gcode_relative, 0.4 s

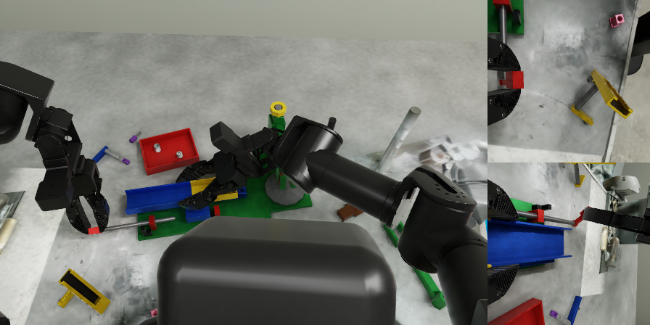R 445 178 61, -18 84 -51, 98 21 -1, 54. L 347 355 78, -29 -6 -95, -22 98 0, 22. Camera -20 18 833, 59 2 -81, 4 -100 0

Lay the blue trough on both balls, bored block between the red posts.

T1 G91 G1 X0.0 Y0.0 Z0.0 A0.0 B0.0 C0.0 S42.2
T2 G91 G1 X1.6 Y-9.5 Z0.0 A0.0 B0.0 C0.0 S9.8
